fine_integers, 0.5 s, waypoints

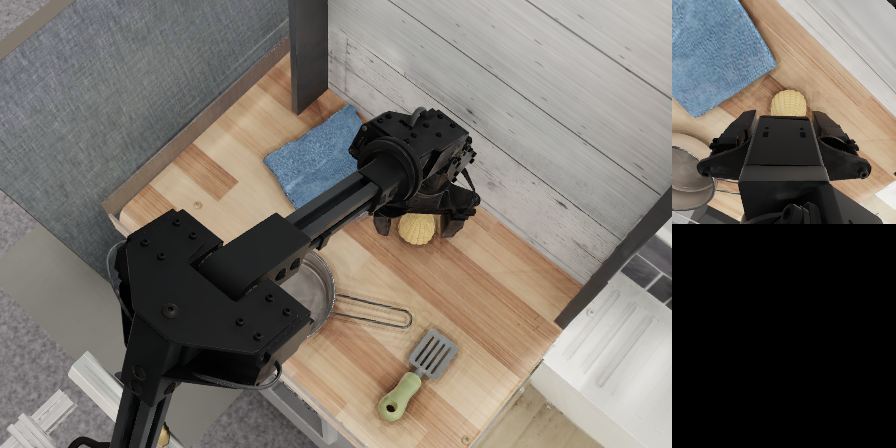R 369 14 33, -3 1 -100, 65 -76 -3, 53. Camera 96 -132 761, 28 25 -93, 67 -74 0
36876,1448,3339,-29311,-10806,445,5275

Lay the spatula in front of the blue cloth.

32575,-1830,7443,-30268,-8219,33,5318
